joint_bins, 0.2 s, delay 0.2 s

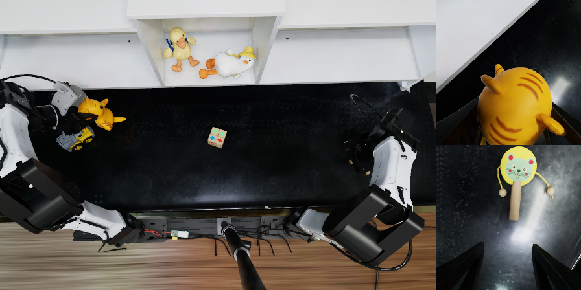R joints -39 87 57 -52 6 33, 205 -443 76, 3 -17 -98, -96 -28 2, 50. L joints 36 105 86 -69 44 84, 351 357 146, 43 -55 -72, -76 -64 4, 54. Camera 53 -1 870, 25 -2 -97, -3 -100 2

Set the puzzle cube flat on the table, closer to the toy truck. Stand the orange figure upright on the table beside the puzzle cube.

125 133 129 131 127 126 135 128 128 128 129 129 128 38
